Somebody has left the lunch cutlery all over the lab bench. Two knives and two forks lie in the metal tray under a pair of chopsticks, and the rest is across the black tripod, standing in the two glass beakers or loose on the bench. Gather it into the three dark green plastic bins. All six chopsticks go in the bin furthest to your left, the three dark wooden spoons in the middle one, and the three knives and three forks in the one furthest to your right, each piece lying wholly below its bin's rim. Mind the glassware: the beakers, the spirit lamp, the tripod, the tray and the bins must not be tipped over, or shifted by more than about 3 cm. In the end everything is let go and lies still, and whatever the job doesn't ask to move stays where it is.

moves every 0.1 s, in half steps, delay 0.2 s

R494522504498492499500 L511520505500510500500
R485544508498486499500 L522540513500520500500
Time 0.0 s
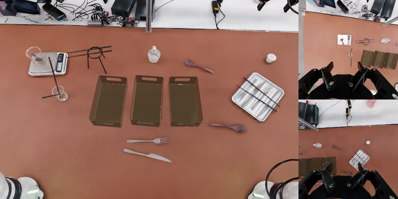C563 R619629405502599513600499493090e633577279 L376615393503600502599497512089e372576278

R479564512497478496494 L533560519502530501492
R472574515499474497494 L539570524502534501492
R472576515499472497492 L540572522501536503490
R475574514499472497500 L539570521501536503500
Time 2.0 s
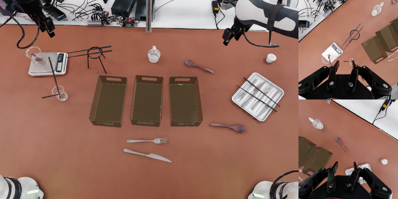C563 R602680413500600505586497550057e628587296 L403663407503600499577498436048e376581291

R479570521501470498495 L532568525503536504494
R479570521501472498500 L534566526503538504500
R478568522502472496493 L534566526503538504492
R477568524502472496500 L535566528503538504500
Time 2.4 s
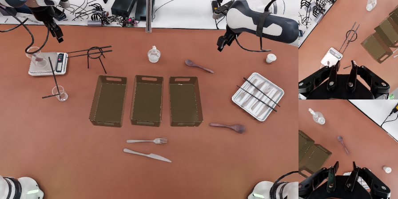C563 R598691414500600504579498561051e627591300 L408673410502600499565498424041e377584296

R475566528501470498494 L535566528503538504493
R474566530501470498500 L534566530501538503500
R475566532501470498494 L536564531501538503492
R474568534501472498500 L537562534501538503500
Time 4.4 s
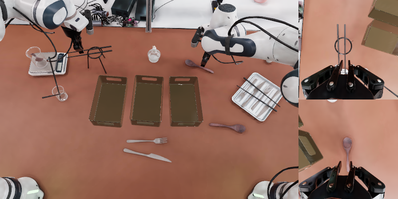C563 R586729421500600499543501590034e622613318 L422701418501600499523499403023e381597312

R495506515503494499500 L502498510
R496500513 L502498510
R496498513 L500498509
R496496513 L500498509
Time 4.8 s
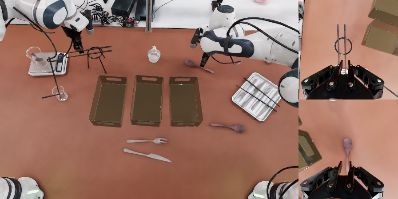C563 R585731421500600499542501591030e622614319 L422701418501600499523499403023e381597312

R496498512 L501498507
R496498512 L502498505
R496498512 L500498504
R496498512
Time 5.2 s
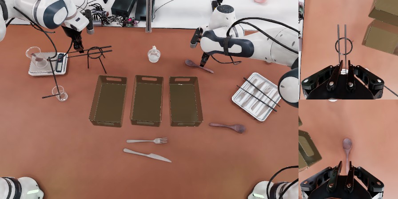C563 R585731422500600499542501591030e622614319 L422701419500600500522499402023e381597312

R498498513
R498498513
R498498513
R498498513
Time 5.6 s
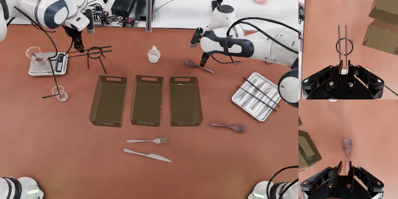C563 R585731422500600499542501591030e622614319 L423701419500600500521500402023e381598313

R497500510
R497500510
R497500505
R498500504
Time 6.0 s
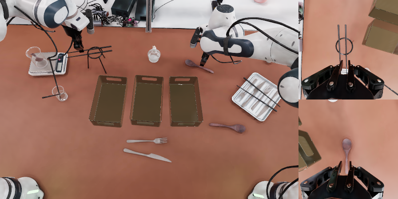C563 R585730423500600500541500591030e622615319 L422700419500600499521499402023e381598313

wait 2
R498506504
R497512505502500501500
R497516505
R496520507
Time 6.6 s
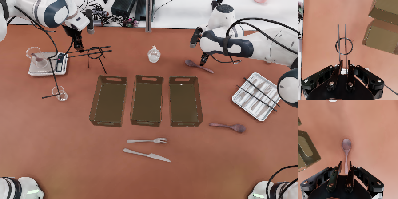C563 R585731423500600500540500591030e622615320 L422700419500600499521499402023e381598313

R496520507504502502500
R496518509
R496518507
R498518508502504501500
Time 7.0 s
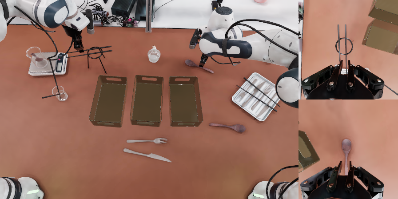C563 R585734423500600500540500591030e621617320 L422700419500600499521499402023e381598313

R498518508
R498520508
R497520510504504500500
R498520508504504500500
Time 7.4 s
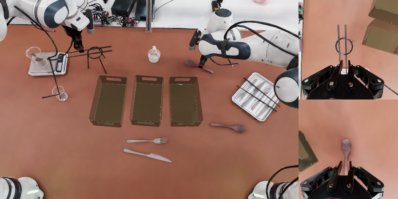C563 R584736423499600500541500591030e621618321 L422700419500600499521499402023e381598313

R498520508
R499518506
R499518506
R501516507
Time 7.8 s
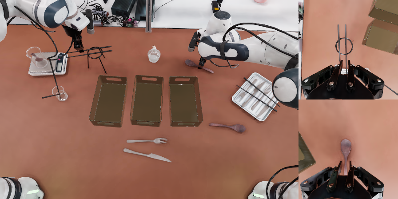C563 R584740423499600501540500591030e621620322 L422700419500600499521499402023e381598313

R501516507
R501516507
R501518507
R501518507
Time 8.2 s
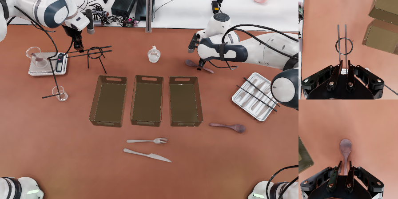C563 R584742423499600501540500591030e621621322 L422700419500600499521499402023e381598313

R501518507
R502524505
R502528505
R500500500500500500500
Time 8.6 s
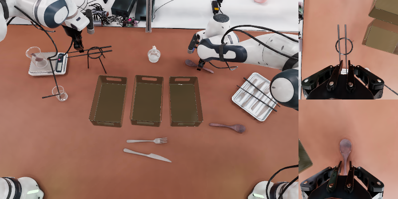C563 R584742424499600501540500591030e621622323 L422700419500600499521499402023e381598313

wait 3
R500502500
R500506500
R500506500500500500470
R500506500500500500470
R500506500500500500473
R501506498500500500483
R503506499500500500491
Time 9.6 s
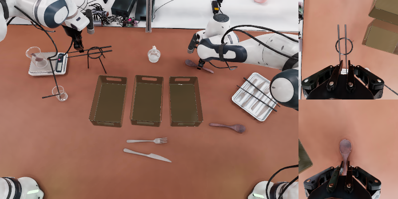C563 R584742424499600501540500591010e621622323 L422700419500600499521499402023e381598313

R503506499500500500491
R503506499500500500491
R503506499
R503506499
R503506499
R503506499
R506476492497502496491
R509444487496506496491
R508414488496506496491
R506384492497506496491
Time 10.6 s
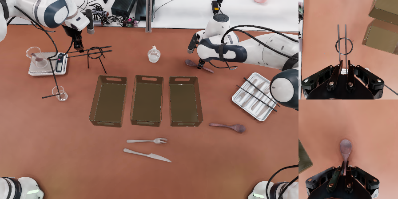C563 R584742424499600500540500591010e621621322 L422700419500600499521499402023e381598313

R504398493
R502424487
R501454485
R500474482
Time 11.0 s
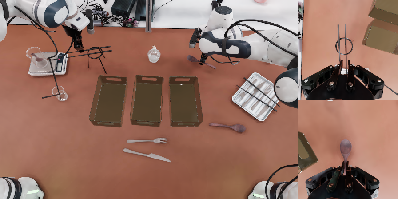C563 R585731425500600501541499591010e621618321 L422700419500600499521499402023e381598313

R498480481
R498480481
R498480481
R499480484
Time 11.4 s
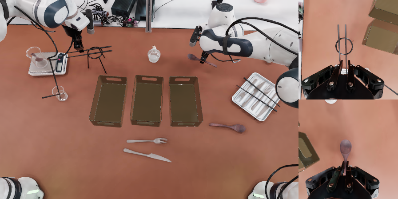C563 R585730425500600501541499591010e621616320 L422700419500600499521499402023e381598313

R501480485
R501480485
R500480487
R500480487
R500480487
R500480487
R500480487
R500480487
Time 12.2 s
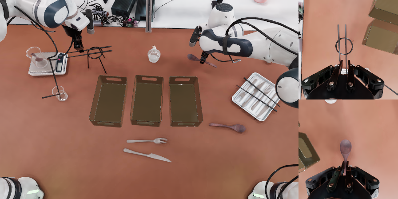C563 R585730424500600500542500591010e621616320 L422700419500600499521499402023e381598313

R499484488
R499492488
R500498491
R499502493
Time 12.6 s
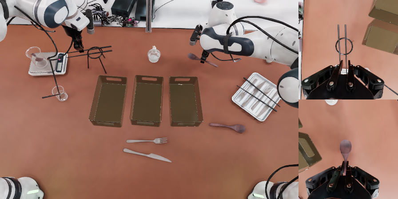C563 R585727423501600500542500591010e621615320 L422700419500600499521499402023e381598313

R498502495
R500500496
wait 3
R481490484502504501491 L500512500
R463480471502510501491 L500526500503500499500
R449470459502512501491 L500538500
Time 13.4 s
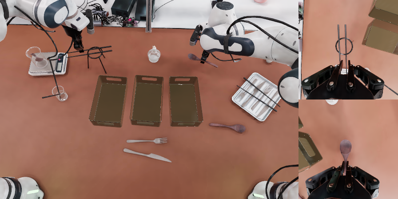C563 R585728423501600499543500590010e621613319 L422700419500600499521499402023e381598313

R440464455502514501491 L500548500
R440464455502514501491 L497548501
R443466454502514501491 L497544501
R444466455502516501491 L496536503
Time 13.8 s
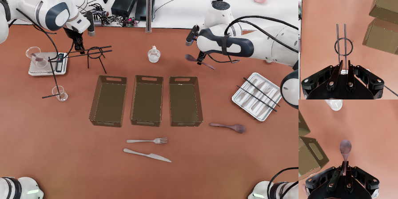C563 R576723416501600499549500587010e619609316 L423705419500600499520499402023e381599314

R447468454502516501491 L496532503
R446468456502516501491 L496526503
R444468455502516501491 L496526503
R443476454502516501491 L497524501
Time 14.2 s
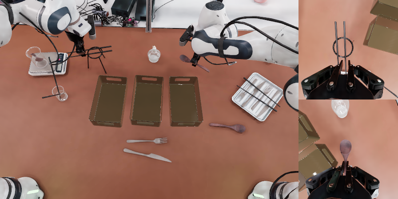C563 R568718410501600499555500583010e616605311 L423709419500600499520499402023e381600315

R442486451502516501491 L497522501
R440494450502516501491 L497518501
R439500452502518501491 L497514501
R437500456504518502491 L497512501503496499477
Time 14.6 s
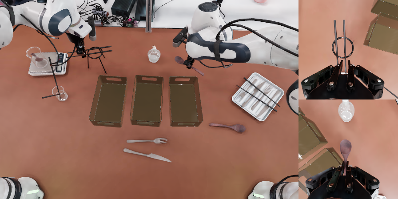C563 R559715402501600499562500579010e614601307 L423711419500600499520499402023e381601315

R436500457503518504491 L497510501503496499477
R435500459503516504491 L496510500502496501480
R435500459503516504491 L498508499502496501490
R435500459505518503491 L498506499502496501494
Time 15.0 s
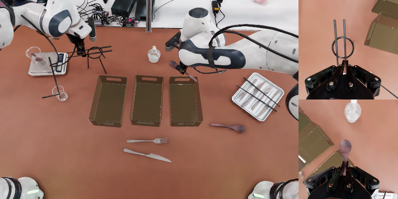C563 R550715394502600498568500573010e610600304 L423711419500600500520500402005e381601316

R433500460505518503491 L498506499502498501494
R434500458505518503491 L495486493499498502494
R433498460504516502491 L492466485496498503494
R435498461504516502491 L493442488
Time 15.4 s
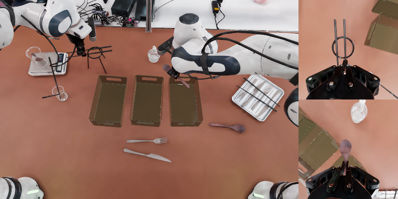C563 R540715386501600499575500567010e607599302 L423711419500600500520500402005e381600315

R436500462504516502491 L494422490497498501494
R436500462504518502491 L497434492
R436500462504518502491 L501456489
R435500461504518502491 L503478486
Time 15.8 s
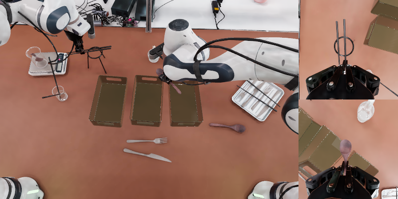C563 R531715379502600499580500560010e603598299 L422704420499600501520501402005e381599314

R435500461504516502491 L503492486494498499494
R434500463505516503491 L503496486494498499494
R433500465505518503491 L503496486
R432500466505518503491 L504496487
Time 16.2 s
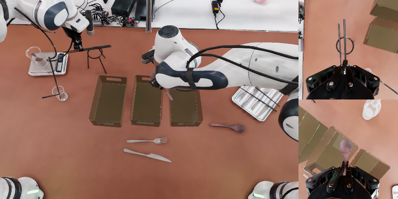C563 R522715371502600499585499553010e600598297 L422702420499600501520501402005e381598312

R434500467504518502491 L504496487
R442516478504514502491 L504496487
R450532489504510502491 L504496487
R464556505504506502491 L504494491
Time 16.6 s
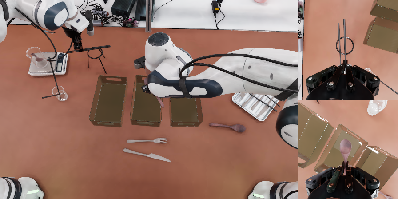C563 R513715363501600499589499546010e597599295 L421702419499600501520501402005e381598312

R475576514504504502491 L504494493
R480590522 L502494496
R484594523 L501494498
R484572523 L501494498
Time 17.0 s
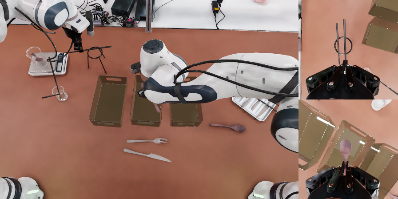C563 R511722360501600498590500543010e594601295 L422702418499600499520499402005e381598312

R482562522506500501491 L500494500
R482552522506500501491 L500494500
R482548522506500501491 L500494500
R482546522506498501491 L501494498
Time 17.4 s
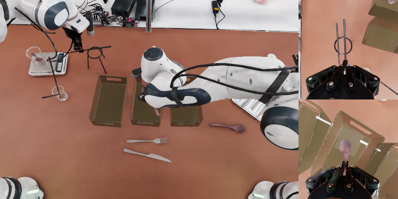C563 R511731360501600498591500542010e592605298 L422702418499600499520499402005e381597312

R483542525506498501491 L501494498
R483538525508498502491 L501496498
R483536525509498500491 L501496498
R483532525507498499491 L500496500
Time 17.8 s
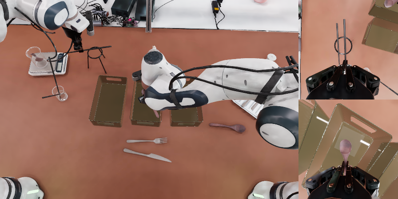C563 R511736360500600497591501542010e591607299 L422702418499600499521499402005e381597312

R484532523507498499491 L500496500
R483532525507498499491 L500496500
R482528527507498499491 L501496498
R482524527507498499491
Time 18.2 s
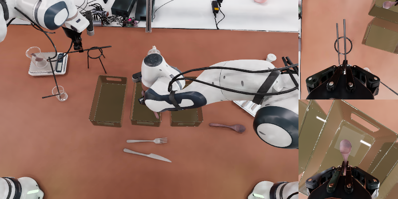C563 R511738359500600497591501542010e591608299 L422702418499600499521499402005e381597312

R482520527508498502491
R482516527508498502491
R484516528507498499491
R486516524507498499491
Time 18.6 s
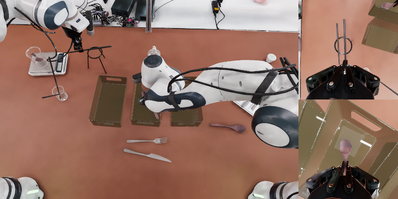C563 R511739360500600498591501542010e590609299 L422702418499600499521499402005e381597312

R486516524507498499491
R486516524507498499491
R486516524507498499491
R486516524507498499491
R485514522
R488510516
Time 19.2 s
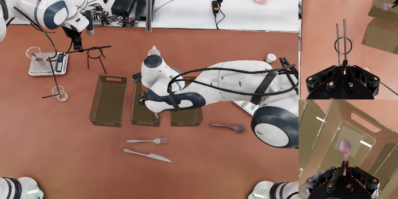C563 R510740361500600499590500543010e590610299 L422701418499600499521499402005e381597312

R491506509
R495502506
R498500504
hold
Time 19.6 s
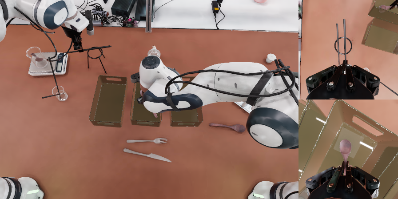C563 R509741362501600501590499543010e588612300 L422701418499600499521499402005e381597312

hold
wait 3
R499500502500500500515
R499500502500500500515
R499500502500500500514
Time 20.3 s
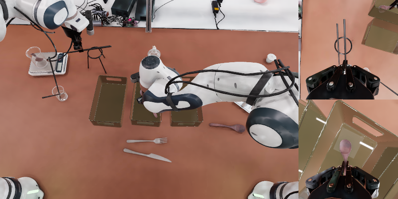C563 R509741363501600501590499543010e588612300 L422701418499600499521499402005e381597312

R500500500500500500506
hold
hold
hold
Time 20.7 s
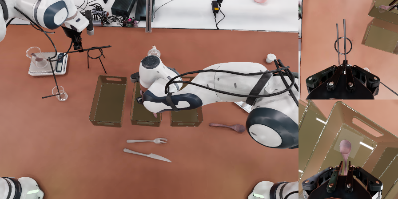C563 R509741363500600501590499543024e589611300 L422701418499600499521499402005e381597312

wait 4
R500470500
R500440500
R503412499
R508414493
R511412487
R513414482
R521416479
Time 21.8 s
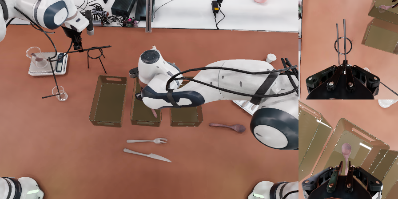C563 R507731366500600503590499543024e590608298 L422701418499600499521499402005e381597312

R529416478
R550432476495498502500
R571448475495496502500
R596468472496492504500
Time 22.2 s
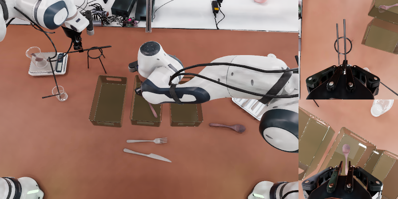C563 R508720367500600505590498543024e593603296 L422701418499600499521499402005e381597312

R609480469497490505500
R614486467496490507500
R594486464496490507500
R586486462496490507500
